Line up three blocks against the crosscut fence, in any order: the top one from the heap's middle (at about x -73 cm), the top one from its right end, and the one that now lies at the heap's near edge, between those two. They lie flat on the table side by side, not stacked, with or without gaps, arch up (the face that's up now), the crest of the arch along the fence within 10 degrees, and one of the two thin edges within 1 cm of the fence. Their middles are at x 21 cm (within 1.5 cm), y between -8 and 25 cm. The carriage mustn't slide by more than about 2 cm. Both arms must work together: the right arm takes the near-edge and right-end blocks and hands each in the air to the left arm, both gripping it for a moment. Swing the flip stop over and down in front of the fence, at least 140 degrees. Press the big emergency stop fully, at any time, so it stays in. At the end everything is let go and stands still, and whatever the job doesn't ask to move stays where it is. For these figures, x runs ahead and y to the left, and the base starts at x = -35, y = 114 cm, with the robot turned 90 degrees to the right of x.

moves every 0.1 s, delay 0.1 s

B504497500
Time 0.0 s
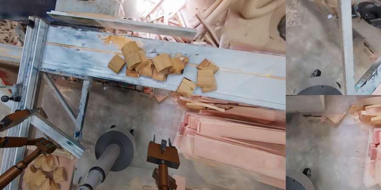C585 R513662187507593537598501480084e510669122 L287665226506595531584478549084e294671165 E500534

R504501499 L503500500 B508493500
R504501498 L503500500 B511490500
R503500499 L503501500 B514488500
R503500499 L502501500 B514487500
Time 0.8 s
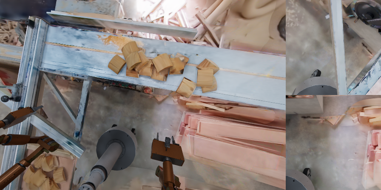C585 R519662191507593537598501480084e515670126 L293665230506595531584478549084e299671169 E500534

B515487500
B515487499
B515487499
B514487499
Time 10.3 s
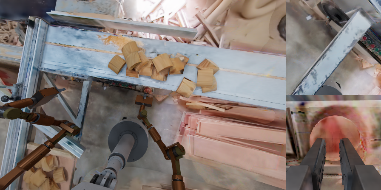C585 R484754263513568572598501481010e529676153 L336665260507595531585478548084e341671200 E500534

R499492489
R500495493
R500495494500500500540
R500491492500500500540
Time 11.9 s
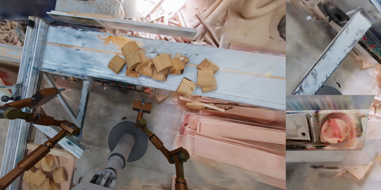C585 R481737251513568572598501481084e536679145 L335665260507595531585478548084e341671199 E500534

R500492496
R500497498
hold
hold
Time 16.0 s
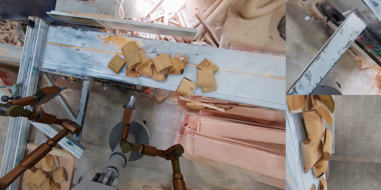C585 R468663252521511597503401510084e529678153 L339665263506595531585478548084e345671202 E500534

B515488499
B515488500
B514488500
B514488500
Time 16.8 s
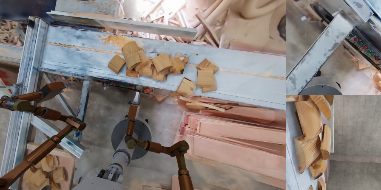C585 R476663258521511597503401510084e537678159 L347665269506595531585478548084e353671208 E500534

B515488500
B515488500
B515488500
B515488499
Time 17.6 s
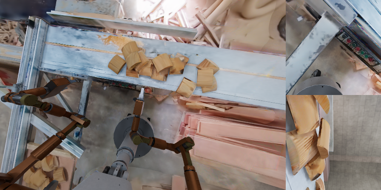C585 R484663264521511597503401510084e545678165 L355665275507595531585478548084e361671214 E500534

B515488499
B515488499
B515488499
B515488500
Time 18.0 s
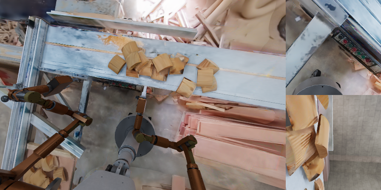C585 R488663267521511597503401510084e549678168 L359665278507595531585478548084e365671217 E500534

B515487500
B515487500
B515487499
B514487499
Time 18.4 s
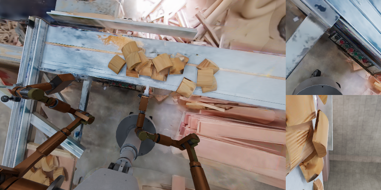C585 R492663270521511597503401510084e553678171 L363665281507595531585478548084e369671221 E500534

B514488499
B514488499
B515488500
B515488500
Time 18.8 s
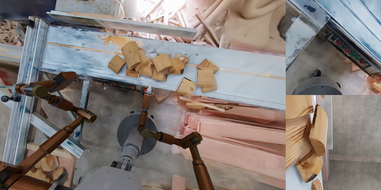C585 R497663273521511597503401510084e557678174 L367665284507595531585478548084e373671224 E500534

B515487499
B515487499
B515487499
B515487499
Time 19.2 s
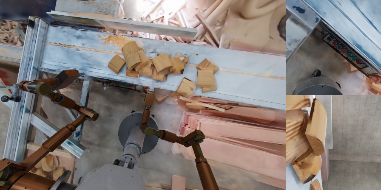C585 R501663276521511597503401510084e561678177 L371665287507595531585478548084e377671227 E500534

B515488500
B515488500
B514488499
B514487499
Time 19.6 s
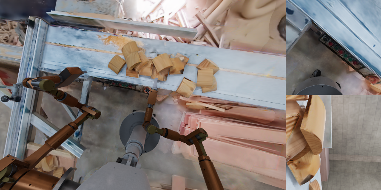C585 R505663279521511597503401510084e565678180 L375665290507595531585478548084e381671230 E500534

B514487499
B515487500
B515488500
B511491499
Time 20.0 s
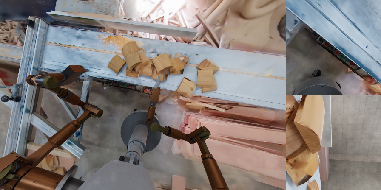C585 R509663282521511597503401510084e569678182 L380665293507595531585478548084e385671232 E500534

B507494499
hold
hold
hold
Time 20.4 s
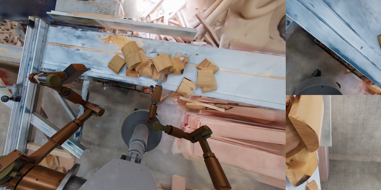C585 R511663284521511597503401510084e572678184 L382665295507595531585478548084e387671234 E501535

E560561
E560561
E522522
hold
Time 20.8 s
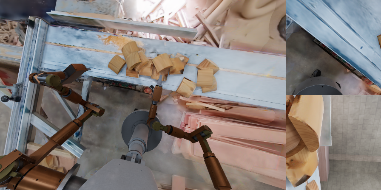C585 R511663284521511597503401510084e572678184 L382665295507595531585478548084e387671234 E512546

hold
R499506501501502500493
R498512503502505499493
R498509502501504499492
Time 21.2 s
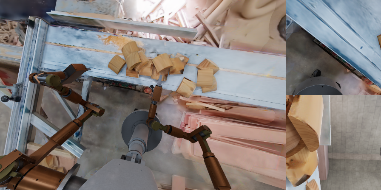C585 R511664284524509597503400509080e570678184 L382665295507595531585478548084e387671234 E512546

R498508502501504500487
R499509503501505500487
R498510503501505499490e492496510
R499505502501502499495e498495511
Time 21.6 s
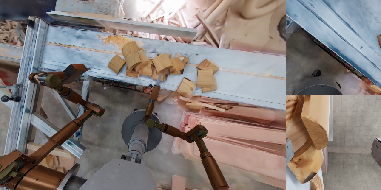C585 R510668285531508595503400507063e565677184 L382665295507595531585478548084e387671234 E512546

R498502503500500500487
R498505504500500500493
R498506504500500500490
R498505504500500500493
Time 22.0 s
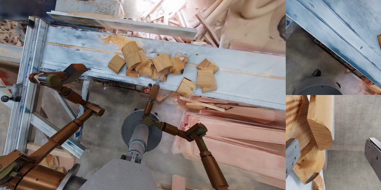C585 R510670286532507594502400507050e565676187 L382665295507595531585478548084e387671234 E512546

R498505504e501496508
R499504503e502496509
R499503503
R499503502
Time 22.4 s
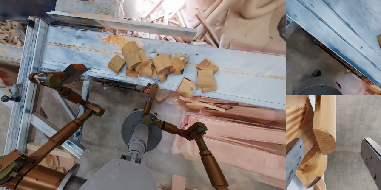C585 R508672288532507595503400507046e564675189 L382665295507595531585478548084e387671234 E512546

R499502503
R498501503
R498500503
R499501503
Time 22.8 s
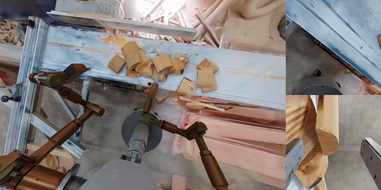C585 R509673289532507594502400507046e564675190 L382665295507595531585478548084e387671234 E512546

R499501502
R499500502
R499500502
R499501502
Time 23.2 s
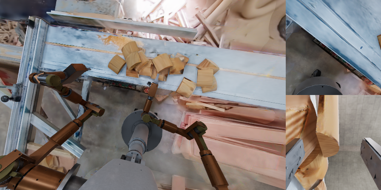C585 R509673290532507594502400507046e564674190 L382665295507595531585478548084e387671234 E512546

R499501502
R499500502e501497506
R499501502e501497506
R499501503
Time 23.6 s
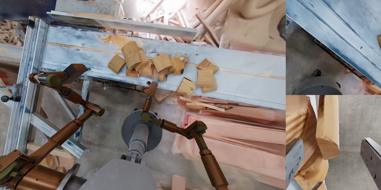C585 R508673291532507595502400507046e563674192 L382665295507595531585478548084e387671234 E512546

R499501503
R499500502
R499500501
hold
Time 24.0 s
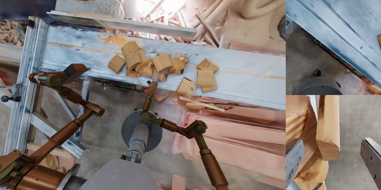C585 R508673292532507594502400507046e563673193 L382665295507595531585478548084e387671234 E512546

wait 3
R499501501499499501500
R498500501
R501500506
R503501512
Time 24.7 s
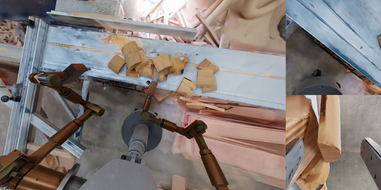C585 R507673292531508595503400507046e563673193 L382665295507595531585478548084e387671234 E512546

R503501509
R503500508
R503500512
R504499513
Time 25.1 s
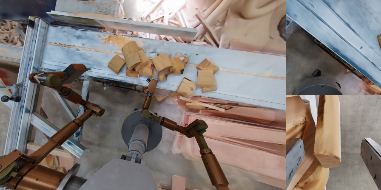C585 R508673296531508595503400507046e563672195 L382665295507595531585478548084e387671234 E512546

R503499509
R502500507
R502500507
R501500504499500501494
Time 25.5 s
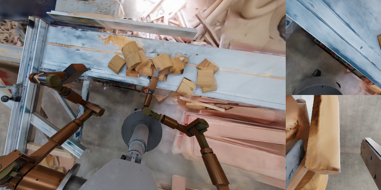C585 R509673300531508595503400507046e563671197 L382665295507595531585478548084e387671234 E512546

R500501501498500502494
R500501501498500502491
R500501500498499501492
R499501500498499501491
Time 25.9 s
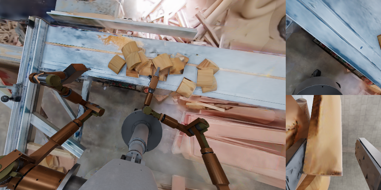C585 R509673301531511594505401510036e563671197 L382665295507595531585478548084e387671234 E512546

R500502500498500502493
R500501500499500501487
R500500500500500500487
R499500500500500500487
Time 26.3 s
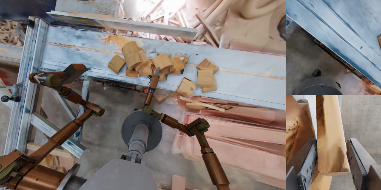C585 R509674301531513594506401511021e564671197 L382665295507595531585478548084e387671234 E512546

R499500501500500500489
R500501500500500501490
R500501500500500501493
R500500500500500500493e502498504
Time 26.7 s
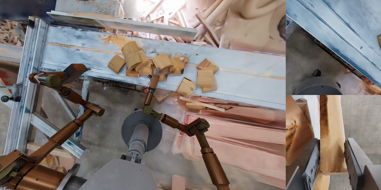C585 R510673301531512594506401511018e564670197 L382665295507595531585478548084e387671234 E512546

hold
hold
R499495500
R500488500
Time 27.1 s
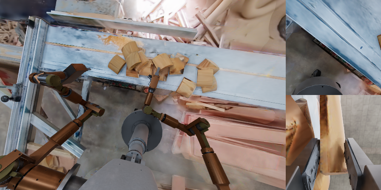C585 R510673301531513594506401511018e564670198 L382665295507595531585478548084e387671234 E512546

R500486499
R499486499
R499486499
R500485499
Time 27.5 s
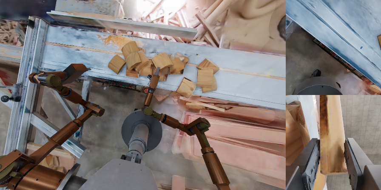C585 R509668300530514594507401512018e564669199 L382665295507595531585478548084e387671234 E512546

R500485499
R500489499
R499489497
R498487495
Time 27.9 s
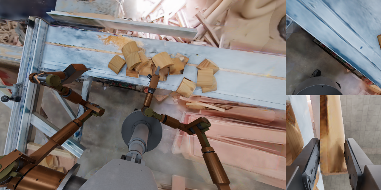C585 R509663300531514594507401512018e564669200 L382665295507595531585478548084e387671234 E512546

R498488496
R499494498
hold
hold
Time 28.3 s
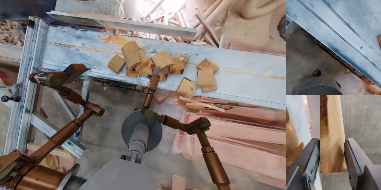C585 R509660299531514594507401512018e564668201 L382665295507595531585478548084e387671234 E512546

hold
hold
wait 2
R466486495504488499490e502496506
R392459470511462497490e506488519
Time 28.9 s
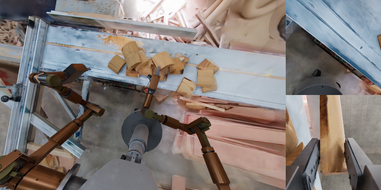C585 R507658298528512595506401511018e564667202 L382665295507595531585478548084e387671234 E512546

R348451431515444495490e508481528
R409473448509466497490e505487518
R452490461505480497490e502492511
R475496478503489498490e503495506
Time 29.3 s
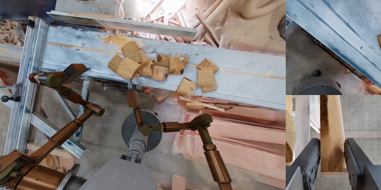C585 R463644278472497596499400497018e565663209 L382665295507595531585478548084e387671234 E512546

R493498493
hold
hold
hold
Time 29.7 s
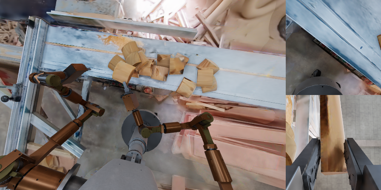C585 R458644273466496594498400495018e566662210 L382665295507595531585478548084e387671234 E512546

L501501501500501499500e500500501
L506503502498503497500e501499501
L512506504497505495500e503498503
L517508506496508492500e504498502
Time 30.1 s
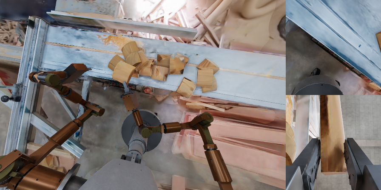C585 R458644274466496594498400495018e566662210 L384666295510595529586477546084e388671235 E512546

L522510505495510488500e505497504
L528510505495512485500e507497504
L534508505494514482500e508496504
L537505504495514480500e508495506
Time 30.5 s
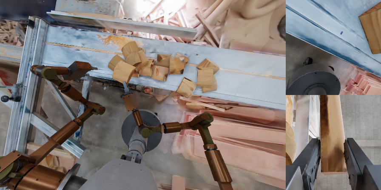C585 R458644274466496594498400495018e566662210 L394671298533593519586463534084e390670236 E512546

L540500502496515477500e509496505
L542494500496515474500e510495506
L542487499497514472500e511494506
L540481498498514471500e511494505
